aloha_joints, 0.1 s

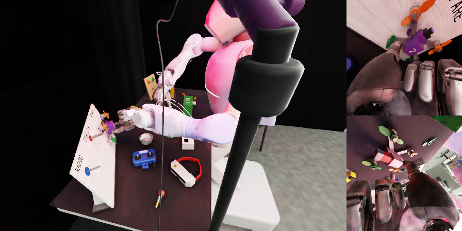R joints 98 -30 -34 84 -86 -3 15, 413 -7 75, -22 25 -94, -75 -66 0, 44, tips -55 -62 201, -51 -115 201, -28 -74 101, -8 -76 93, 11 -84 84. L joints 40 -38 52 79 128 -13 16, 619 268 128, 88 41 -25, 43 -90 0, 42, tips -51 70 197, -49 121 196, -28 79 96, -7 80 91, 13 87 82. Camera 236 816 597, 12 -82 -55, -99 -15 0
[0.706, -0.665, 0.903, 1.387, 2.228, -0.225, 0.279, 0.43, -0.051, 0.070, 0.197, -0.049, 0.121, 0.196, -0.028, 0.079, 0.096, -0.007, 0.080, 0.091, 0.013, 0.087, 0.082, 1.714, -0.529, -0.597, 1.472, -1.502, -0.058, 0.262, 0.47, -0.055, -0.062, 0.201, -0.051, -0.115, 0.201, -0.028, -0.074, 0.101, -0.008, -0.076, 0.093, 0.011, -0.084, 0.084]

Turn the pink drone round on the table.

[0.706, -0.665, 0.903, 1.387, 2.228, -0.225, 0.279, 0.46, -0.051, 0.070, 0.197, -0.049, 0.121, 0.196, -0.028, 0.079, 0.096, -0.007, 0.080, 0.091, 0.013, 0.087, 0.082, 1.687, -0.510, -0.600, 1.450, -1.508, -0.076, 0.256, 0.49, -0.055, -0.062, 0.201, -0.051, -0.115, 0.201, -0.028, -0.074, 0.101, -0.008, -0.076, 0.093, 0.011, -0.084, 0.084]
